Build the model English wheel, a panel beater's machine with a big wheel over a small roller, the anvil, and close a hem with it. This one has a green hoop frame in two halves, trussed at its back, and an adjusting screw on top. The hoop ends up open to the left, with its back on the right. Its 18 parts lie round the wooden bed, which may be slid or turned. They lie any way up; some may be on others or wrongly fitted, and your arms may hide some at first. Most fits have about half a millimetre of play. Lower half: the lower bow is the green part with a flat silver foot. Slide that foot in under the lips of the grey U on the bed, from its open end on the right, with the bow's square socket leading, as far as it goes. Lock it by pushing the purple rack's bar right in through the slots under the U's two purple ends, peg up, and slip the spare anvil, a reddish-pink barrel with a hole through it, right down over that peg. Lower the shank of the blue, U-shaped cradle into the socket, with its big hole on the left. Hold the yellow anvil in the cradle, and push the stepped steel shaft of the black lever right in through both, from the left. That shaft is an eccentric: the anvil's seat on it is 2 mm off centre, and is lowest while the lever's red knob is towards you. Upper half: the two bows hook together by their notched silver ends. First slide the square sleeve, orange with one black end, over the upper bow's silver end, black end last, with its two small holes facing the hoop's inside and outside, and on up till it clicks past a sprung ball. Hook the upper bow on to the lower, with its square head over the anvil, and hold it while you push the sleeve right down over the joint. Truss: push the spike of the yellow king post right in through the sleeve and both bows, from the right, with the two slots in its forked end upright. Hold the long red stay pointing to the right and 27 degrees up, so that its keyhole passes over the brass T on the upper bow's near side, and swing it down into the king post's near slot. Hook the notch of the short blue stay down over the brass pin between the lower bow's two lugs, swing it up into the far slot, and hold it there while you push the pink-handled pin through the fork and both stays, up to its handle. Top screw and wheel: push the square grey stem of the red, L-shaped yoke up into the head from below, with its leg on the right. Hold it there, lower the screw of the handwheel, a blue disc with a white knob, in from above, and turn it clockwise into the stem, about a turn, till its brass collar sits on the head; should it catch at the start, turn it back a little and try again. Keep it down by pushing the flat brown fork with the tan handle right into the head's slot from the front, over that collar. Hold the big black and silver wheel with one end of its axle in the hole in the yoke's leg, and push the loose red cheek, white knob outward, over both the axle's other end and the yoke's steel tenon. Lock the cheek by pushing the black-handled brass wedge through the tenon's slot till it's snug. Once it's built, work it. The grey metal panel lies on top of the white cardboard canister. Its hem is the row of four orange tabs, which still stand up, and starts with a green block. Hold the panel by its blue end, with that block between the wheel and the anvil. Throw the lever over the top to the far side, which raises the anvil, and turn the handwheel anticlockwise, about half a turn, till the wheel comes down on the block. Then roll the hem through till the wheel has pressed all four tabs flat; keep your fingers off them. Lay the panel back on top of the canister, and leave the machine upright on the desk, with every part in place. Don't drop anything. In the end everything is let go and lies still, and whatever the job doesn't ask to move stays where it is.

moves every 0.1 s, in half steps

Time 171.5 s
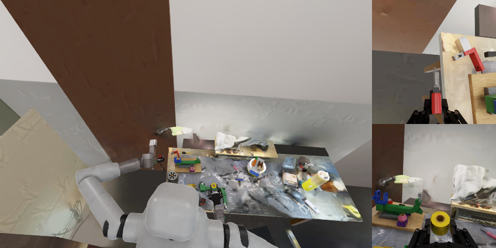C549 R549755349488487598599486510032e613720251 L461783405525584548597474495019e384697333

R447416555550478479490e492542536
R441414551553478475490e490542543
R436414545555476472490e490542552
R429416537557476469490e490538559
